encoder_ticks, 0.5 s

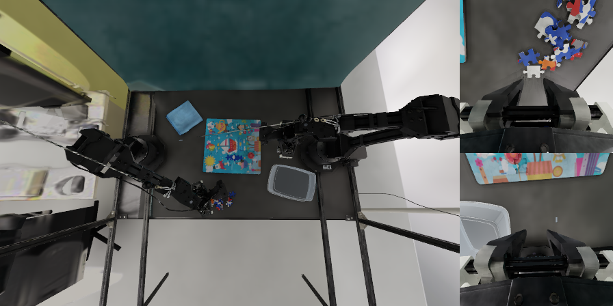R joints -4 -18 43 -1 66 0, 21 -230 125, 1 -2 -100, 100 -8 1, 34. L joints -34 19 17 0 54 -54, -221 129 30, 0 0 -100, -94 -35 0, 35. Camera -156 -10 807, 20 2 -98, 0 -100 -2
2005,1846,2538,2038,2801,2053,34,1662,2270,2245,2051,2660,1430,35

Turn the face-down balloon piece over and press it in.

2005,1846,2538,2038,2801,2053,35,1659,2272,2248,2051,2659,1430,35
